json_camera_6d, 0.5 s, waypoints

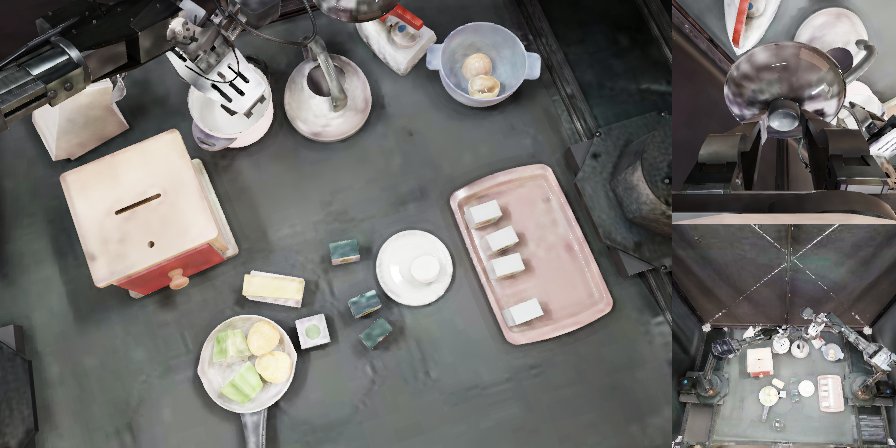R 24 -294 600, -29 15 95, -31 92 -24, 27. L -139 -176 735, 17 7 98, -74 -65 17, 35. Camera 709, -2 -26 -97
{"right": {"position": [0.024, -0.294, 0.600], "rotation": [0.905, 0.366, 0.217, -0.314, 0.918, -0.242], "gripper": 0.027}, "left": {"position": [-0.139, -0.176, 0.735], "rotation": [-0.655, 0.753, 0.064, -0.736, -0.654, 0.175], "gripper": 0.035}}

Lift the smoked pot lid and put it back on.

{"right": {"position": [0.024, -0.294, 0.600], "rotation": [0.905, 0.365, 0.217, -0.313, 0.919, -0.240], "gripper": 0.016}, "left": {"position": [-0.143, -0.168, 0.748], "rotation": [-0.658, 0.752, 0.037, -0.736, -0.653, 0.180], "gripper": 0.047}}
